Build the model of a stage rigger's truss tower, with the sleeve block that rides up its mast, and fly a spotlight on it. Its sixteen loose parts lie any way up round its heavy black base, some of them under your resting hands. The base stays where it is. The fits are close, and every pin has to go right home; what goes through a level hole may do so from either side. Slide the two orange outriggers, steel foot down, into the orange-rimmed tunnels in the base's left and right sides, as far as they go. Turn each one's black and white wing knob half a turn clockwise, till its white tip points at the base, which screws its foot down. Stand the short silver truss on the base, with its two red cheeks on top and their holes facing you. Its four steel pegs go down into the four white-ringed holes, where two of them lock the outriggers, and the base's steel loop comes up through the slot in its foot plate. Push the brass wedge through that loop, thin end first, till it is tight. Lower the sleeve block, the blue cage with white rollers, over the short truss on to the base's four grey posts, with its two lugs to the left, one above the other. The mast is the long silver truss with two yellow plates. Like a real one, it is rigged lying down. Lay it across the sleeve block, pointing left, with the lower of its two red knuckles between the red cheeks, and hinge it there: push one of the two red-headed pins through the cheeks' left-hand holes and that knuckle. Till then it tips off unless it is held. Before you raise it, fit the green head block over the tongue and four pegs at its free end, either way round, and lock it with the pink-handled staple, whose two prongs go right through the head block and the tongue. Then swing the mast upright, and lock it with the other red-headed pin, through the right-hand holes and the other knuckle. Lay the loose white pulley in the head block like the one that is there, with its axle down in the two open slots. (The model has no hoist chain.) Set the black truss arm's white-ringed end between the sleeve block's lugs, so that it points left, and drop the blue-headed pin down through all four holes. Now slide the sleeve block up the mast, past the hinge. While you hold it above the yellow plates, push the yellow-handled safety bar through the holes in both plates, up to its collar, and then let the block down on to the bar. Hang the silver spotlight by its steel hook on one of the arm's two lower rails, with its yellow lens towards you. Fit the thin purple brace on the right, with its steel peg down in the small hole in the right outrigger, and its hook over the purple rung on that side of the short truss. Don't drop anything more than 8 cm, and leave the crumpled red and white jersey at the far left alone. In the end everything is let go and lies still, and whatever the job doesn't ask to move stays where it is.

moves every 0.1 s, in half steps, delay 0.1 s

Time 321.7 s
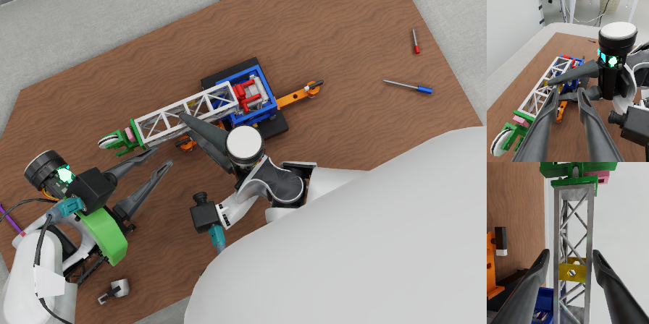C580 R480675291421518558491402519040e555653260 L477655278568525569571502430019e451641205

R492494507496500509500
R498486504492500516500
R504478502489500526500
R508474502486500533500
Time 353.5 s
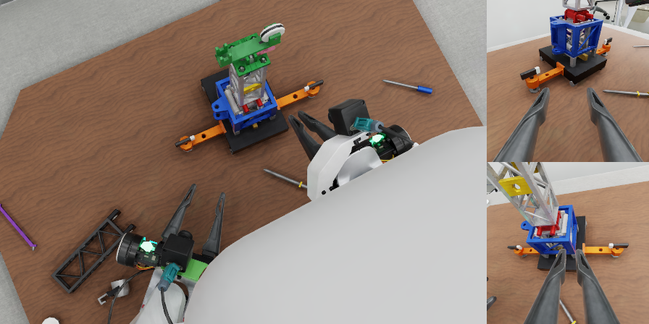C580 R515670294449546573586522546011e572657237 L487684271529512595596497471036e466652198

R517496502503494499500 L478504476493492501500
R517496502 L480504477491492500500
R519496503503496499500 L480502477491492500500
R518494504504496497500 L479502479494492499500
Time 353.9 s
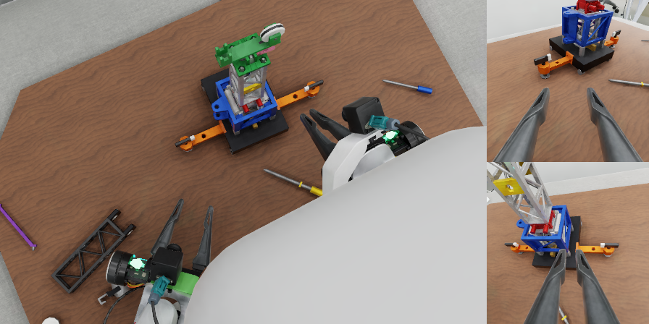C580 R518670294447545572585521549011e575656236 L483685267524518596597496477036e464651194

R518494504504496497500 L480504477494492499500
R511498501 L487502485496496500500
R510498503502496501500 L486502484494496499500
R513496504 L482500482493494501500
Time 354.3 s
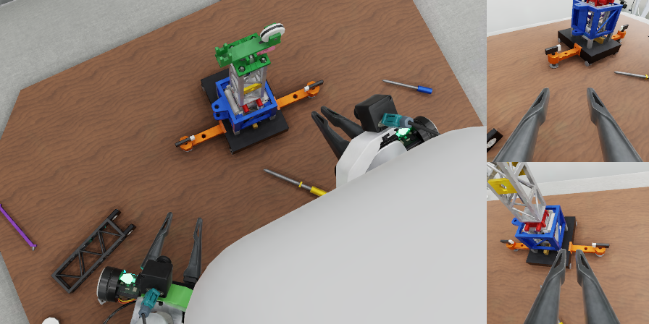C580 R521669295446545571584519552011e578656237 L480685263520521596598494481036e462649190

R517496506503496499500 L479502479493492501500
R517496506 L480502477494492499500
R517496506503496499500 L480504477493492501500
R518496504503496499500 L479504479493494501500
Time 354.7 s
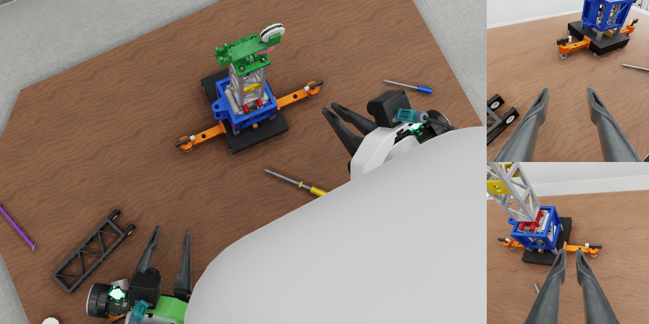C580 R525668296444544570582518554011e581655237 L476685259514526596599494487036e461647187

R518496504503496499500 L479502479491494500500
R512496503 L485500481494494499500
R511496505503496499500 L485502481496494500500
R515496505 L481502480494494499500
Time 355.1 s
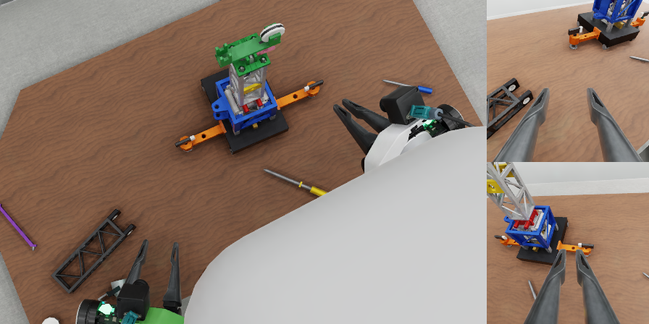C580 R528668297443544569581516556011e584653237 L472686255510531595599494491036e459645183

R517496506503496499500 L479502479493492501500
R517496506503496499500 L479502479493492501500
R517496506503496499500 L479504479494494499500
R517496506503496499500 L477504478493494501500
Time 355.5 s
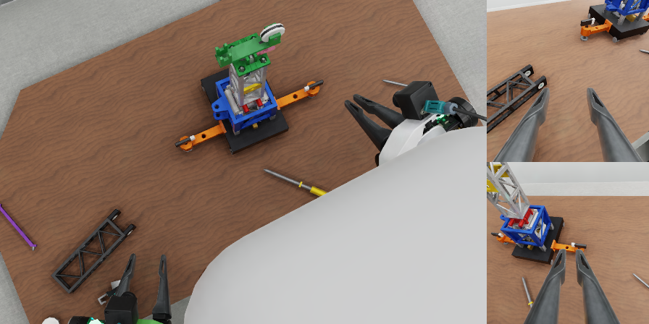C580 R531667298441543568579515559011e587652238 L468686251505535594600494497036e458642181

R517496506503496499500 L480502477491492500500
R512498503 L486500484494494499500
R513498504503498499500 L484502483496494500500
R515496505503496499500 L480504481494494499500e503492486
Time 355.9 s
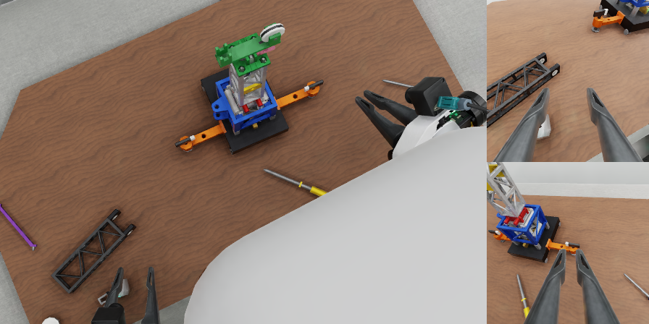C580 R534666299440542568578513561011e589650238 L464687247501539592600494502036e457639178

R517496506503496499500 L479504479493494501500
R516498508503496499500 L482502478493492501500
R518498509 L479502479493492501500
R519496507503496499500 L479504479492494498500
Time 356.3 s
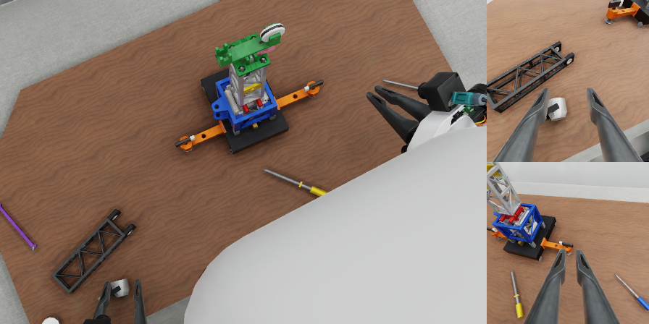C580 R538666300438542567576511564011e592649239 L460688243496544590600494507036e457637176

R517496506 L479504479492492498500
R512500503 L486502487496496500500
R513498504503496499500 L486502487495496502500
R517496506503496499500 L480502481493492501500
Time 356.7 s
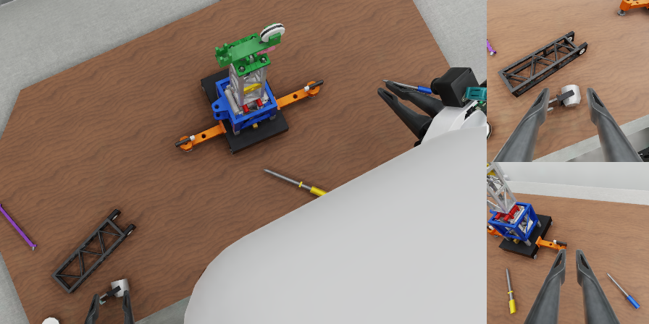C580 R541665301437541566575510565011e594647239 L456688239493548588599494511036e456635175

R518496509503496499500 L477504480493492501500
R519498507503496499500 L478504480493492501500
R521498508503496499500 L479504479491492500500
R519496507503496499500 L479504479491492500500
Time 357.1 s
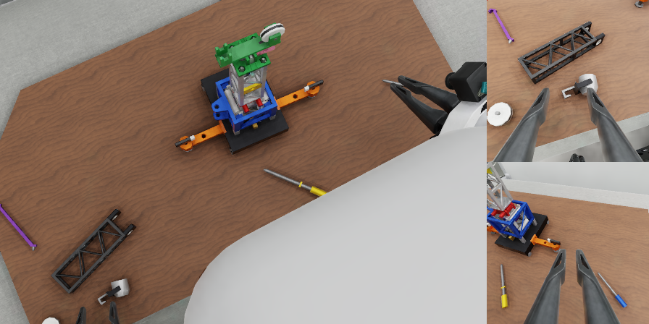C580 R544665303435541565573508568011e596645239 L452689235487552584598496518036e455633174

R514496507 L483504485494494499500
R517498506503496499500 L481506484493494501500
R519496507503494499500 L479506483491492500500
R521496508 L479506483491490500500
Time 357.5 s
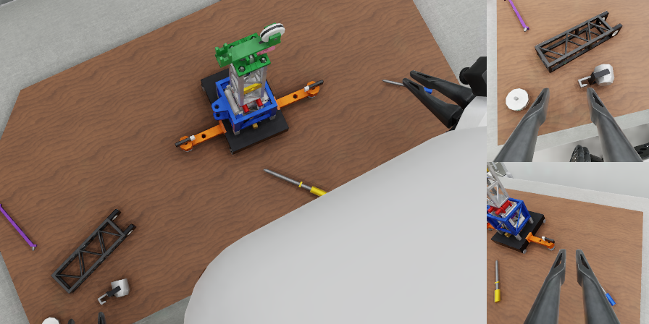C580 R548664304434540563571506570011e598643240 L448690232483556581597497523036e454631173

R519496507503498499500 L481506484493492501500
R517496506503496499500 L481506484493494501500
R515498505 L483504485493494501500
R513498504503498499500 L486504488494494499500
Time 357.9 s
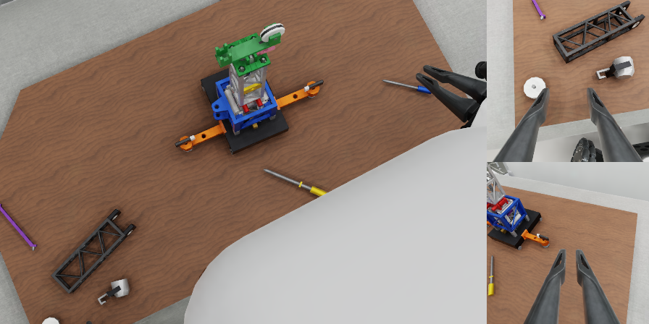C580 R551663305433540562569505572011e600641241 L444691229478560577596498528036e454630173

R510498503 L489504490496496500500
R510498503503498499500 L490502493496496500500
R512496503502496501500 L490504493496496500500
R512496503 L490504493496496500500
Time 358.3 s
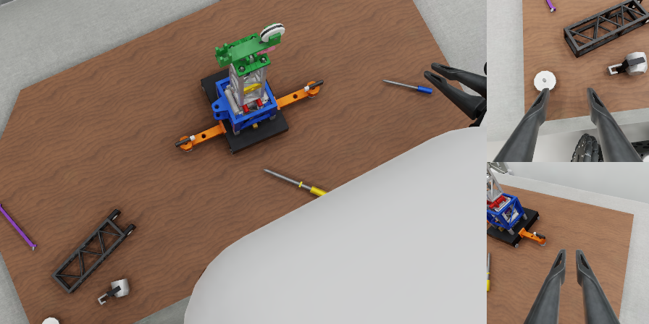C580 R554663306432539562568503573011e601640241 L442692227476563574595499531036e453629172

R511498505503498499500 L490504493496494500500
R509498504 L491502496496496500500
R507498504 L492502494496496500500
R508498502500498500500 L491502496
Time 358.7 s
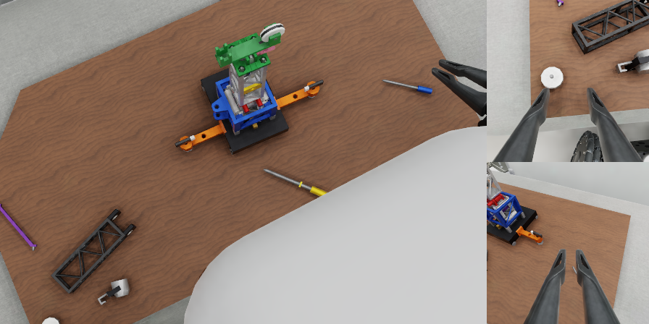C580 R556663307431539561567502574011e602639241 L441693226474565571594500534036e453629172

R508498502 L494504495496498500500
R505498503 L495502497
R505498503502498501500 L495500497497496501500
R505496503 L493502496
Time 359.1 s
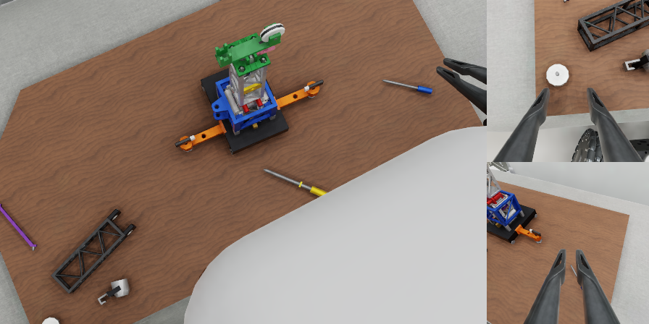C580 R557662307430539560566502575011e602639242 L439693225473566569593501536036e453629173

R505498503 L495502497498498499500
R506498501 L495502497498498499500
R508498502502498501500 L495502497498498499500
R507498504 L495502497497496501500
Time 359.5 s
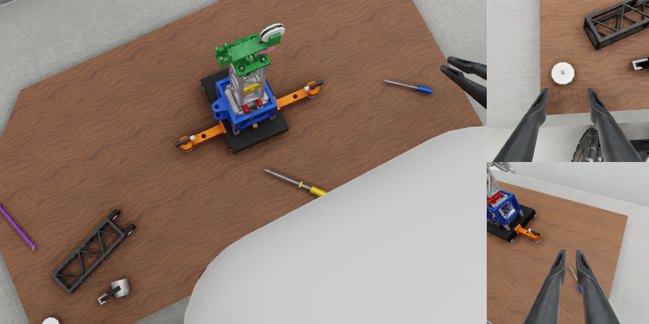C580 R558662307430539560565501576011e603638242 L438694224471567568593502537036e453629173

R505498503 L495500497
R505498503500498500500 L495500497498498499500
R505498503 L496502498
hold
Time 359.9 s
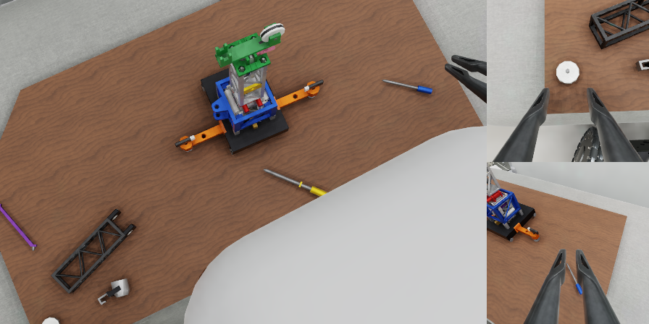C580 R559662308429539559564501576011e603638242 L437694224470568567592503539036e453629173

hold
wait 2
L500500500503498499500
L500502500506498501500
L498504499510498503500
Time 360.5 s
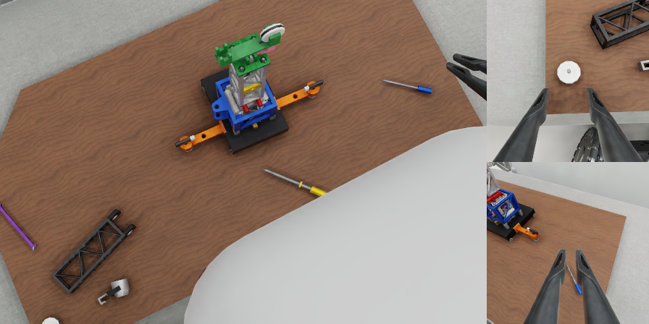C580 R560662308429539559564501577011e603638242 L437694224469568567592502540036e453629173

L500504500513498502500
L500506500513498502500
L500504500506498501500
hold
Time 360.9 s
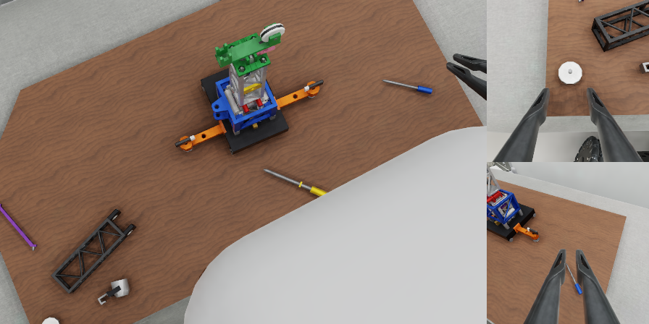C580 R560662308429539559564501577011e603638242 L437695224468562572591500541036e455632172

hold
hold
L496506509
L493514519
L493518519
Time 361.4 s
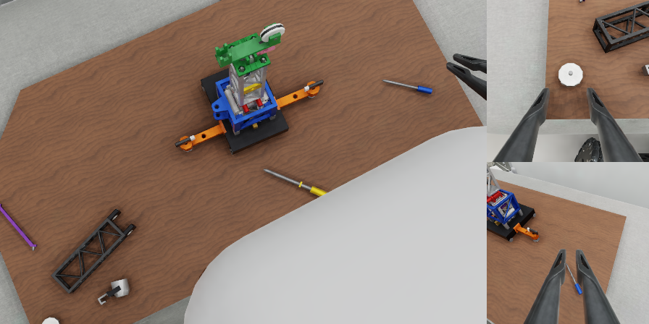C580 R560662308429539559564501577011e603638242 L436696225467562571591500541036e455633173

L494516517
L494514517
L496510513
L496508509
